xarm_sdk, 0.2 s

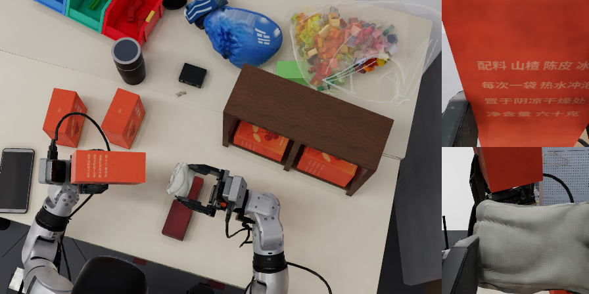R 281 -31 271, -4 96 27, 100 5 -1, 56. L 248 107 323, 3 -61 79, -94 -29 -19, 49. Camera 42 -174 1392, 28 8 -96, 30 -95 0
right.set_servo_cartesian([280.7, -30.7, 270.6, -1.1, -74.5, -86.2])
right.set_gripper_position(577)
left.set_servo_cartesian([247.8, 106.5, 323.2, -13.2, -35.4, 114.7])
left.set_gripper_position(512)

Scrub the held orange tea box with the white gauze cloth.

right.set_servo_cartesian([282.3, -33.8, 236.7, -17.7, -85.3, -72.8])
right.set_gripper_position(174)
left.set_servo_cartesian([246.3, 118.0, 318.5, -14.6, -39.3, 117.1])
left.set_gripper_position(67)
